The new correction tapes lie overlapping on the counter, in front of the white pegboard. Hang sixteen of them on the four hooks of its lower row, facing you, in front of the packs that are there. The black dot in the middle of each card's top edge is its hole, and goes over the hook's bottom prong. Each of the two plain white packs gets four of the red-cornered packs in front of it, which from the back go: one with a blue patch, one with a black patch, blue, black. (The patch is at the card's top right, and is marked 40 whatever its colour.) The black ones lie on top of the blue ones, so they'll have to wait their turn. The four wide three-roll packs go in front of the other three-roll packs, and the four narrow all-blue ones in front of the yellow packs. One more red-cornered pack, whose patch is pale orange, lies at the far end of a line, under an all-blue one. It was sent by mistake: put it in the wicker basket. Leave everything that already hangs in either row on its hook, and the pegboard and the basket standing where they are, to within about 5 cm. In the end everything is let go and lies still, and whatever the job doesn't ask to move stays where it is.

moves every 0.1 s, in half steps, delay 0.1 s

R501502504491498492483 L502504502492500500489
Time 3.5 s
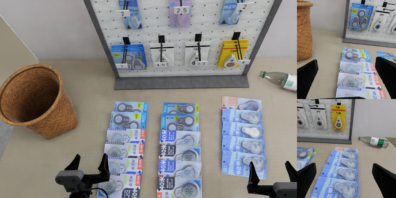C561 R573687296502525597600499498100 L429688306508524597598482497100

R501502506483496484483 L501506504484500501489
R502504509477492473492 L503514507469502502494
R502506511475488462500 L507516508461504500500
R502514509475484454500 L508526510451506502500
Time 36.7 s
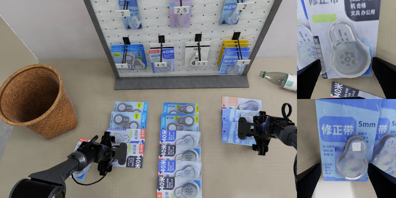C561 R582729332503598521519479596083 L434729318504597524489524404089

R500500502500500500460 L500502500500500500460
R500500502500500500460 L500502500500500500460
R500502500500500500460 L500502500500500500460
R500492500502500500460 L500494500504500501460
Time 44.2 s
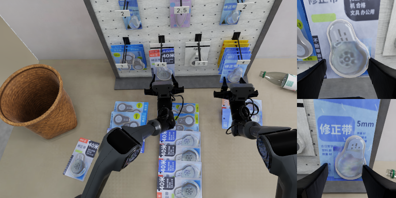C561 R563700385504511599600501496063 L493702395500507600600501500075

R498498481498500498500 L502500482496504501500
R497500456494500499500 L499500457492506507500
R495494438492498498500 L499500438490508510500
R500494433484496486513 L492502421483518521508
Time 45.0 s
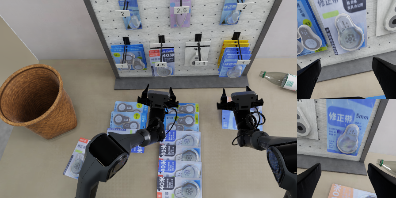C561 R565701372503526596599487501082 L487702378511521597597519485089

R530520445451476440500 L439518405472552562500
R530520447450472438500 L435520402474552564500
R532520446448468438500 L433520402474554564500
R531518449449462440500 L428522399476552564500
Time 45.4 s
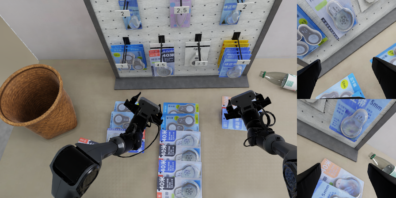C561 R569704363502550587589459521083 L476703364526540588578544456089

R532510454451460442500 L424522398477552567500
R532506458450456446500 L422524397477548567500
R532504458449454450500 L420524397477544567500
R529502459452452457500 L419524399476540562500
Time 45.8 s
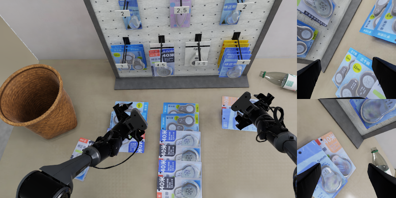C561 R575707356503572569564445554083 L463703349531559575544560434089

R527500459453450461500 L419526399475538560500
R524500462456448466500 L424524404474534556500
R522500464457452472500 L428524409474534554500
R517502469462458478500 L435522421477530548500
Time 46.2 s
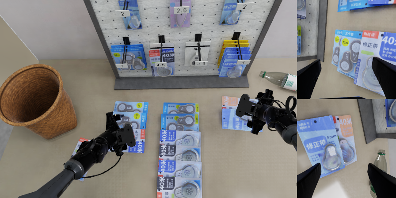C561 R580707351504586550533451581083 L451704336524575562510561422089

R515506470465462482500 L443520431481526543500
R509508479478476489500 L463518451486516528500
R505506487487486495500 L478516469490508516500
R500504492494494499500 L488514479492504507500
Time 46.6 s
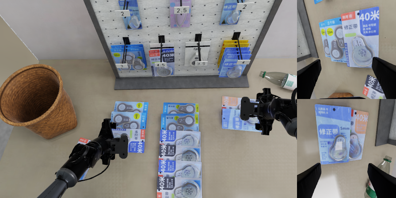C561 R582707347504593537513463592083 L443705328515583554487556418089

R499502496 L494514482493502503500
R499502496 L493512484493500503500
R499502496 L496512483494498501500
R499502496 L497510487
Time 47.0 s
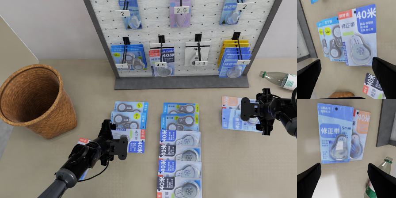C561 R582707347504593536512464592083 L443705327514584553485554417089

L498508491
L498504498
hold
hold
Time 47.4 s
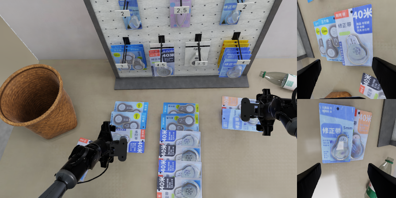C561 R582707346504594535511465593083 L442707326514585551486553416089

hold
R503520503494502501500 L490520508493496505500
R507540504489504502500 L480538516484492507500
R511564504483504503500 L469564528474488509500
R516580503481504502500 L465576538470486508500
R513580505481504502500 L474578537470488506500
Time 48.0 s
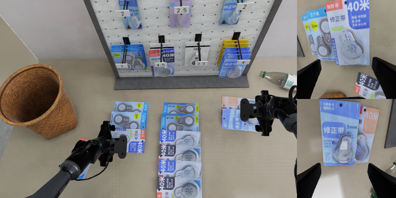C561 R583714347503596529512471595083 L438714327508590543488544411089

R509574508483502503500 L483574531472492504500
R506554510489502502500 L495558525481496504500
R502542509492500500500 L500546520485498503500
R501528506 L503530515491498502500
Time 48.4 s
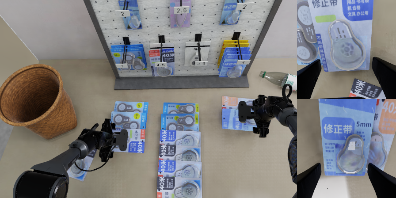C561 R585726347502598519514481597083 L435726331503596529491529405089

R501518506 L503520513494500501500
R499508504 L502510511
R499502506 L502506511
R501498506 L503502507
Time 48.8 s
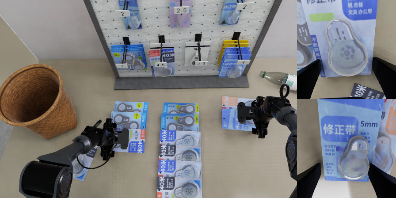C561 R585730347502599516514483598083 L435729332502597525492526404089

R501498506 L503502507
R499498506 L503502507
R501498506 L503502507
R499498506 L501502504
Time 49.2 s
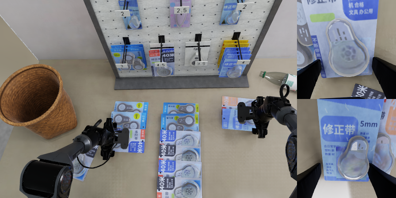C561 R585730348502599517514483598083 L436729332503597525491526404089

R499498504
hold
hold
hold
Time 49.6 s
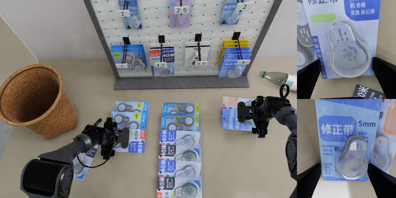C561 R585729348502598518514482597083 L436729333503597525491525404089

R500500500498500500460 L500500500500500500460
R500500500498500500460 L500500500500500500460
R500502500498500502460 L500502500500500500460
R499504496498500502460 L500502500500500500460
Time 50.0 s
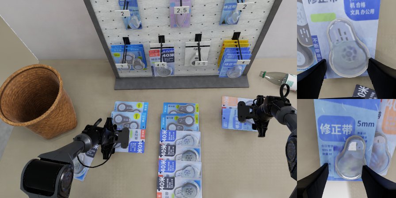C561 R585729349502598518514482597056 L436729333503597525491525404069

R499496496500500500460 L500492500502500498460
R498488498502500500460 L500484500506500499460
R499468496506500499490 L500466500513500499490
R499450496510500500490 L500448500519500498490
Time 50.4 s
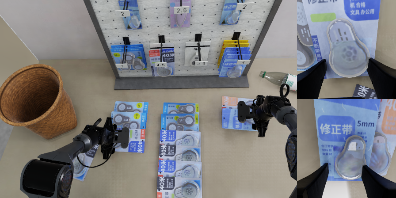C561 R585729349502598519514481597056 L436728333503596526492526404069

R492446498520510502490 L516440503521490488490
R486452499525522505490 L529440506523480478490
R476462505534536511490 L550444515524470466490
R471468512541544517490 L565446520524464456490
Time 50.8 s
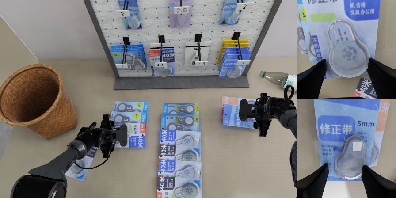C561 R585722349504596528520472594056 L438719335507593537500537407069

R464472517546550522490 L577448531527462451490
R463472519549552527490 L584452538527460449490
R460474522552552534490 L588460546530462447490
R460472524555552538490 L591466550532462447490
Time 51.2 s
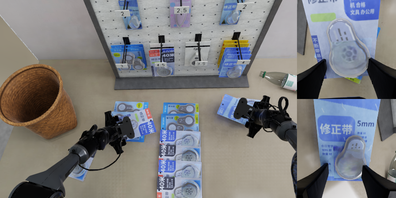C561 R579719350504588548547456577056 L450712340520584551529545415069

R460472524556550543490 L591476552530462445490
R462470525555550547490 L591484554528460445490
R460466526554546553490 L588488556529458443490
R460464526556540555490 L586490555529454441490
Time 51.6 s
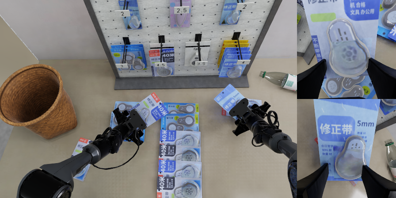C561 R572716354503572569575453546056 L466710348529568568557544431069

R462466525553538556490 L582486558531452441490
R462468523551534558490 L579478562533450442490
R467464522549530558490 L573470561536452444490
R473460523547526557490 L565466557536452446490
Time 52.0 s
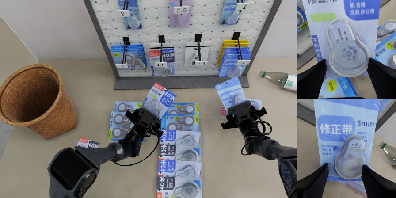C561 R565712358500551586593469518056 L479712357527549583583531455069

R481454522542522550490 L552460552535458452490
R487452524540518543490 L543456548534462456490
R501446525533512529490 L524442540528474467490
R510440529529510516490 L509432533524484474490
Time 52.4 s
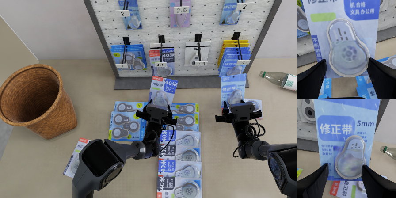C561 R561706362499531595600493503056 L488709365515530594597515480069

R515444528523508509490 L501436523518492483490
R518450522518506504490 L498442518515494487490
R516464514512506503490 L497452512512496490490
R515472507510504500490 L496458507512496492490
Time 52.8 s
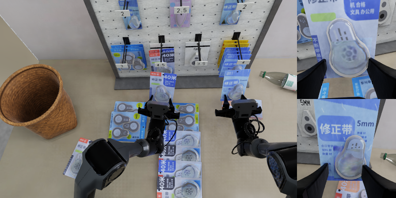C561 R561701366500523597600498500056 L489705369513524596598509485069

R511474506508504500490 L497462505510498494490
R509476504508504500490 L499464504510498494490
R509476504508504502490 L499466504510498494490
R509476504508504502490 L499468504510498494490
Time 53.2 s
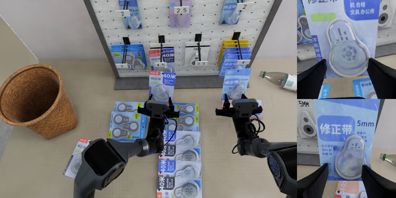C561 R562700366500522597600498500056 L489703369512523597599509485069

R507480504508502502490 L499472504507498495490
R507484504506502499490 L502482502505500497490
R504492501 L502492500
R502496500
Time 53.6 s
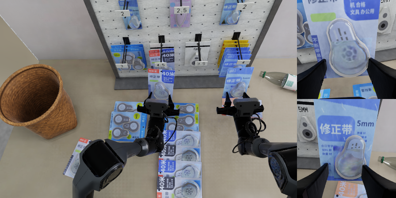C561 R563698366501519598600499499056 L489700370512519597599507486069

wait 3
R501502506 L503502507500500500490
R501504515 L503504515502498500490
R502504521502502500490 L504506521502496498490
R501512523 L503512525
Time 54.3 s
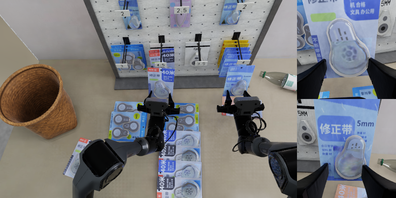C561 R563696368502517599600499498056 L489698371512518598599506487069

R501520523 L503518525500496500460
R501522523 L501520525500496500460
R502526521 L501522523500496502460
R502528521496500499490 L501522523500496502460
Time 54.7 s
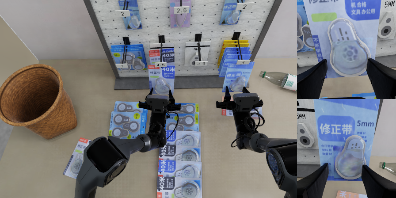C561 R563696372502515599600500498056 L490699375510516598599504489067

R502530521 L501522523
R502530521 L501522523500496502490
R499524522498500502490 L504520529500496498490
R497522524 L507516534501496496490
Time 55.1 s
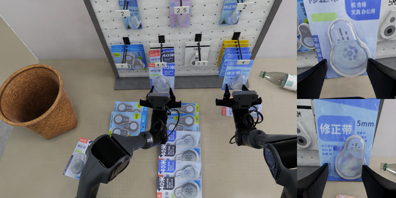C561 R563698376503514599600500497056 L491701379508515598600504491067

R497516522500500502490 L507514542503494495490
R498512520 L508514549506494493490
R499514512 L505512542505494497490
R499514506 L503510535
